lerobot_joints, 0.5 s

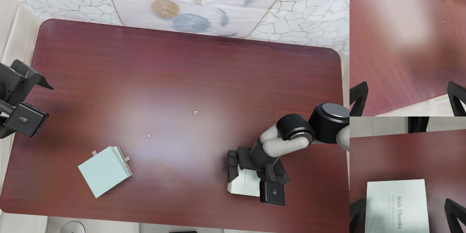R joints -49 39 -78 -71 -4 -57 -80, 255 -141 66, -66 16 -74, 24 97 0, 89. L joints -30 69 -25 -92 -15 -31 -77, 460 339 177, 2 -17 -99, -82 56 -11, 89. Camera 347 67 590, 17 -5 -98, -6 -100 4
{"right_j1.pos": -49.2, "right_j2.pos": 38.5, "right_j3.pos": -77.9, "right_j4.pos": -71.5, "right_j5.pos": -3.7, "right_j6.pos": -57.4, "right_j7.pos": -80.1, "right_grip.pos": 99, "left_j1.pos": -29.7, "left_j2.pos": 68.6, "left_j3.pos": -25.0, "left_j4.pos": -92.5, "left_j5.pos": -15.4, "left_j6.pos": -30.8, "left_j7.pos": -76.7, "left_grip.pos": 99}

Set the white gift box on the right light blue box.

{"right_j1.pos": -50.2, "right_j2.pos": 38.1, "right_j3.pos": -79.1, "right_j4.pos": -69.8, "right_j5.pos": -5.1, "right_j6.pos": -60.5, "right_j7.pos": -79.3, "right_grip.pos": 100, "left_j1.pos": -30.2, "left_j2.pos": 67.6, "left_j3.pos": -24.4, "left_j4.pos": -91.6, "left_j5.pos": -16.4, "left_j6.pos": -30.9, "left_j7.pos": -76.9, "left_grip.pos": 100}
